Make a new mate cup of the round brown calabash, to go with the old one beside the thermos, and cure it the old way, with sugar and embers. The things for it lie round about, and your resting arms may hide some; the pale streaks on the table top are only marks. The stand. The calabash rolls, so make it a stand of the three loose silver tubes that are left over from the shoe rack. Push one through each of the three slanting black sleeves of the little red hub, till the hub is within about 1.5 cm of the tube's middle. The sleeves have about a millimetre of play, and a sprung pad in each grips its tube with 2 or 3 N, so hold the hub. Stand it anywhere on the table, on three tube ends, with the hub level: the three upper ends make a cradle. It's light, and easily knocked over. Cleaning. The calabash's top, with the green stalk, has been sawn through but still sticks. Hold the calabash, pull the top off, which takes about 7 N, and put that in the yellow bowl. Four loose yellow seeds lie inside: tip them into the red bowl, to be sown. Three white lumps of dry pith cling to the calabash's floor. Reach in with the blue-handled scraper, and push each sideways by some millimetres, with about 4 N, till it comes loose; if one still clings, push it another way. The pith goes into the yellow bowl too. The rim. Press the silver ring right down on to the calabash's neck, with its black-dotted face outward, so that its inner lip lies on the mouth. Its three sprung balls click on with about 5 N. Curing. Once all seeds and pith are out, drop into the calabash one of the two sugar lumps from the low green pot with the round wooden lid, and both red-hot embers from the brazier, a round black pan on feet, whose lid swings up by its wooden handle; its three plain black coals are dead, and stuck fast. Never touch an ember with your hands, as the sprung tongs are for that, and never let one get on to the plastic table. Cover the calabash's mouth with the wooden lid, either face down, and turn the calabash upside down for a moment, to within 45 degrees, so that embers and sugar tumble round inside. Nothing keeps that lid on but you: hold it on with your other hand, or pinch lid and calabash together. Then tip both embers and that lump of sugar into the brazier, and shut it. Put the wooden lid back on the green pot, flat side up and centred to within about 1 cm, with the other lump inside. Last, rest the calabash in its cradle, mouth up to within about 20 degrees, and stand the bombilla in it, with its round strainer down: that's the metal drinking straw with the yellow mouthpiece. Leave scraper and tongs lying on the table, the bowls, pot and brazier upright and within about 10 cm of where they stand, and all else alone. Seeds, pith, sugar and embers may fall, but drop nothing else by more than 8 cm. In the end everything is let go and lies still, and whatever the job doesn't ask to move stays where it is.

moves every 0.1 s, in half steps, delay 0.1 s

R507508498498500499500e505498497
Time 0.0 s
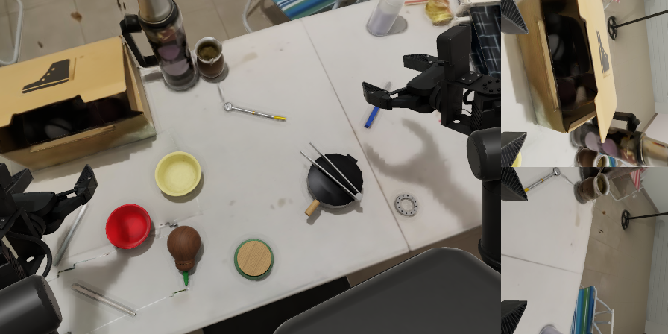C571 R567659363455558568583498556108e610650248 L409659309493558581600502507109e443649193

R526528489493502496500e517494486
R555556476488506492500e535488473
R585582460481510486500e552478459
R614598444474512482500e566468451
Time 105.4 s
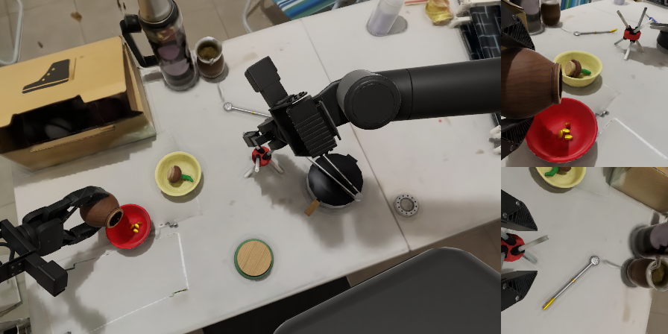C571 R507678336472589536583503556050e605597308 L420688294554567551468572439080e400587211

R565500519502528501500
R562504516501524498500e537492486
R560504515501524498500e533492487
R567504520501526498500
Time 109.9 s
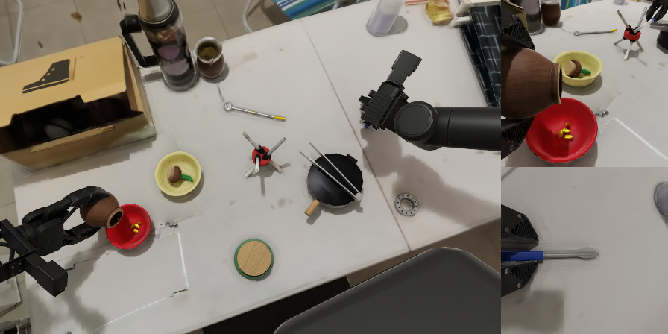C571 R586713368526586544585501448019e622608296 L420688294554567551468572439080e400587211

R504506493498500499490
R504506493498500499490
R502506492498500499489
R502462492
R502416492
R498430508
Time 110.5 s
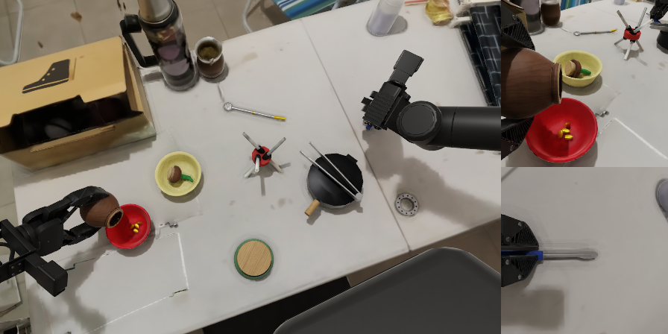C571 R588707365527587542585499448012e624606295 L420688294554567551468572439080e400587211

R492470512
R494498500
R496500499
R496500499
R496498499
R496498499
R496500499
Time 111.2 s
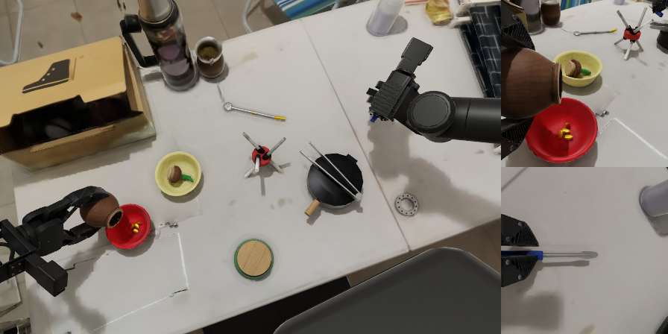C571 R587703367526586543585500448012e627602294 L420688294554567551468572439080e400587210

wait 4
R480488475495492509490 L516498501
R463476454492484519490 L534496499499502498490
R469472456494486519490 L539492501
R469470458496488520490 L536494504501502498490
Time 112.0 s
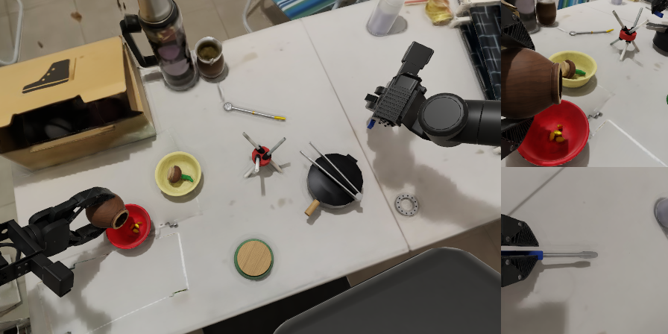C571 R583701360516590541589505454012e631600292 L424688293555567550468572438080e400587209

R463468450494486521490 L539494503501502496490
R467470455494486519490 L537494502
R469470458494488521490 L535494502501502496490
R465470450493486523490 L539492501
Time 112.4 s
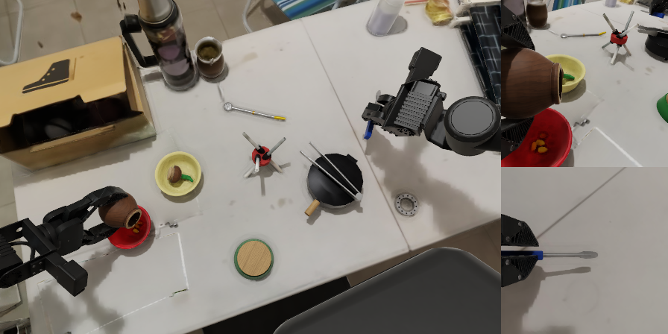C571 R574695349496593537591518463012e639594285 L432688293557566549469573439080e400587208

R469470456494486519490 L535494502501502498490
R469470456494486519490 L537494502499504496490
R464468452494486521490 L539494503
R469472456494488519490 L539496501501502498490
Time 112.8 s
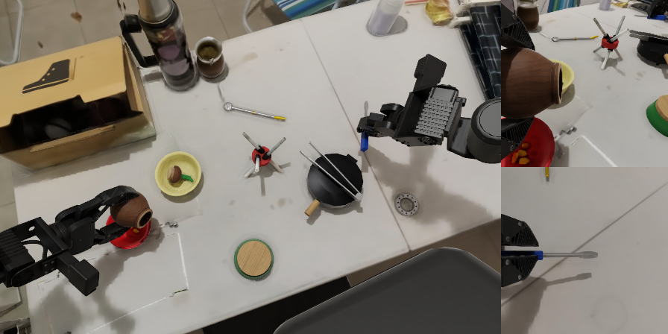C571 R568690340481593532591529471012e643590280 L439687293559565549470573439080e400587208

R469470458494488519490 L539494501501502496490
R464468452494486521490 L539494501499502496490
R469472458496486520490 L537496500
R469472456494488519490 L540496499501504496490
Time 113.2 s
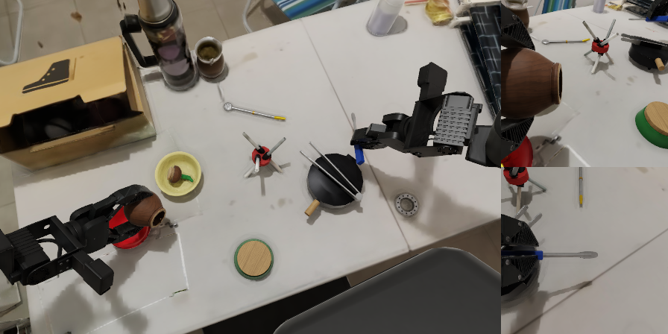C571 R560684329462589524588543479012e647586274 L447686294561564548471574439080e400587208

R466470451494486521490 L544496500
R467472455494486519490 L539496501499502498490
R471472456494488519490 L540494499499504496490
R464468452494486521490 L541494502
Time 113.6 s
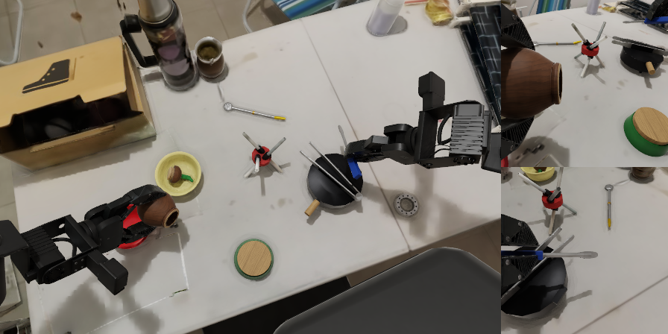C571 R553679318447584515582555485012e650584270 L454686293563562546472574439080e400587208

R469474456495486517490 L539496501
R467472455494486519490 L542496500499502496490
R465470450494486521490 L544496500499504496490
R469474456494488519490 L539496501
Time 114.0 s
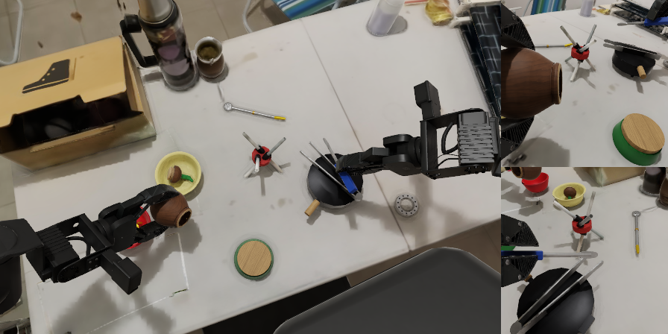C571 R546674310436576507576564490012e650582268 L461685293565561546472575439080e400588209

R470476454492486519490 L539494501501502496490
R468476447492484521490 L544494500499502496490
R472482454495488517490 L540496499
R468488451492486519490 L542494500501504496490
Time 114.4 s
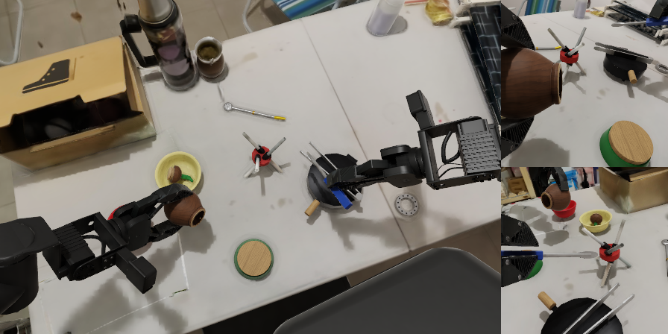C571 R539668299424565496565576495012e651583268 L469684293566560545473575439080e400588212

R462488439491484522490 L544494500499504496490
R470496452493488517490 L540494499
R473504450493486517490 L540496499501502496490
R463506441491482522490 L544496498501504496490
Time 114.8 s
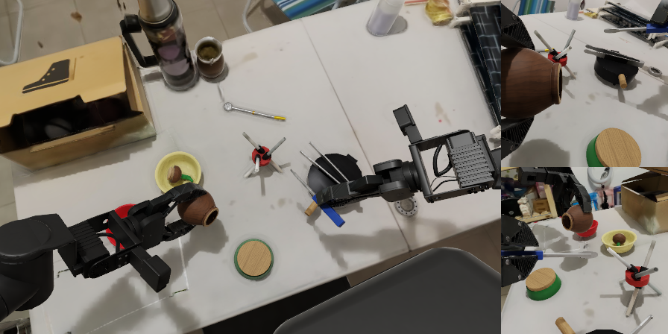C571 R532665290417554486555584497012e649584270 L475684293568559544474575440080e400588214

R471510450491486518490 L540496499
R471510450491488516490 L539494501499502496490
R471510450492486519490 L540494499
R471510450493486517490 L538494499501504496490
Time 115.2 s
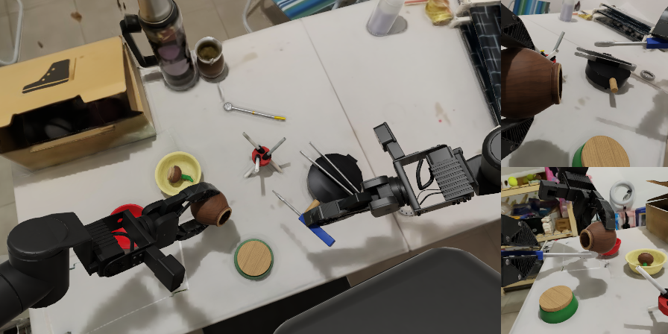C571 R526666279412540474542591498012e646589275 L483683293570557543475576440080e401589217

R485510473495494509490 L523496498
R488508478496494507490 L518498501
R486508477496494507490 L518498501
R484506475495494509490 L523496500
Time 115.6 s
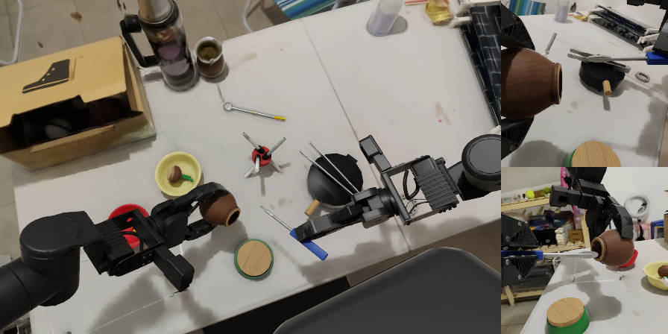C571 R522667273411532468535594498012e643593279 L487683293571556542475576440080e402590219

R489506480498494508490 L519496499499502498490
R492508485498496506490 L515496498
R491504487497496503490 L513498500
R494506486497496503490e487502515 L512498501
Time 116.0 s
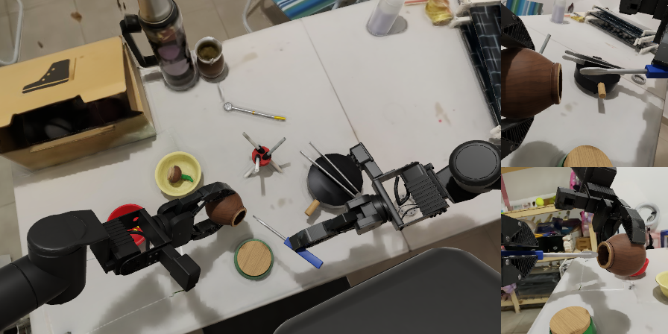C571 R519668269411526463529596497012e641596282 L490683293572556541476576440080e402590220

R493504488498496506490 L515498500
R493504490 L513498500
R495502496 L509498498
L506496500
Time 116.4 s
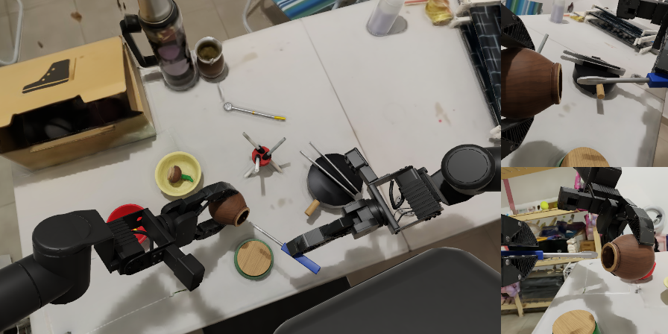C571 R518668267411524462527596497012e639597284 L492682293572556541476576440080e402590221

L504498501
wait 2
R482508511
R466518523
R456520535
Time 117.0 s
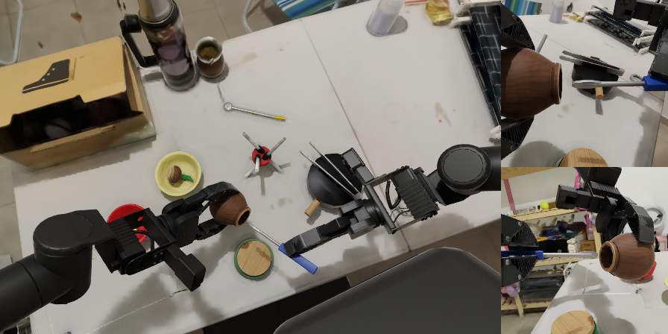C571 R515670268411524461527596496012e636599286 L492682293572556541476576440080e402590221

R453518540
R453514540
R460510538
R473506528
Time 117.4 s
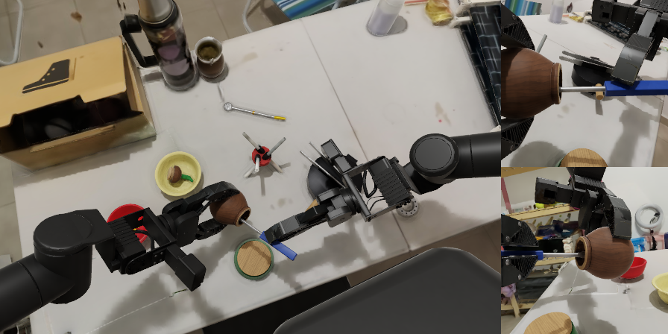C571 R507673274411524461527596496012e629603292 L492682293572556541476576440080e402590221

R479506523
R479506521
R482502520
R490500512499504498490
